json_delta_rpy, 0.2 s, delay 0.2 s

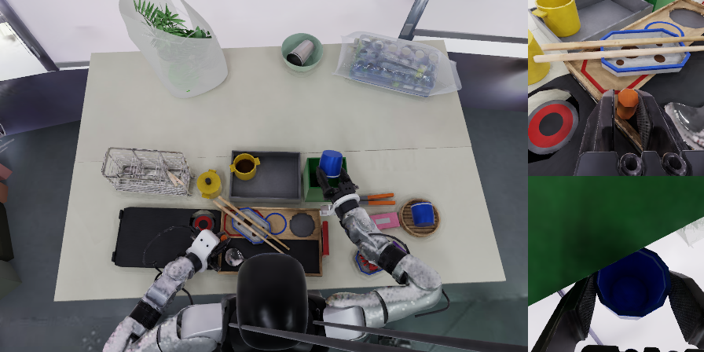R 369 -164 151, 94 31 -12, -24 88 40, 56. L 218 112 62, 62 -61 -50, -70 -71 0, 16. Camera -26 20 1103, 37 -1 -93, -3 -100 0

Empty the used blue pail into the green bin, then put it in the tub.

{"right": {"position": {"x": 0.0, "y": -0.5, "z": -0.4}, "rotation": {"roll": 0.6, "pitch": 0.3, "yaw": 0.0}, "grip": 0.18}, "left": {"grip": 0.13}}
